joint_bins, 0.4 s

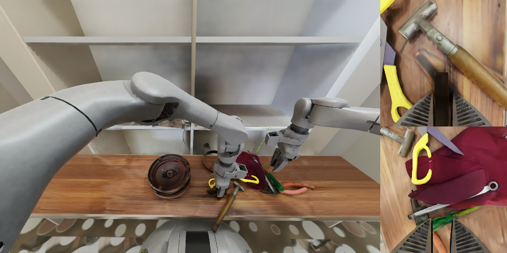R joints 39 -84 -98 -115 4 -45 78, 437 -409 122, 0 0 -100, 97 -24 0, 29. L joints -48 -10 118 -82 -95 62 -7, 360 -117 16, 0 -1 -100, -100 2 0, 26. Base. Camera 41 27 633, 84 1 -55, 1 -100 0

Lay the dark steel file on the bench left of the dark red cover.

128 128 128 128 128 128 128 63 128 126 128 131 128 128 127 30 128 128 128
